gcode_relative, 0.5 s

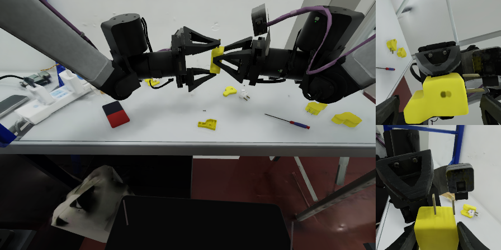R 360 -57 186, 26 97 2, 96 -26 7, 33. L 353 -39 180, 8 -100 6, -24 3 97, 76. Camera -6 4 338, 69 3 -72, 3 -100 -2

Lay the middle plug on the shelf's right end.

T1 G91 G1 X-1.3 Y-63.5 Z-11.3 A-7.3 B2.5 C-0.5 S22.2
T2 G91 G1 X-10.0 Y47.1 Z-28.2 A2.8 B-5.2 C-2.4 S76.6
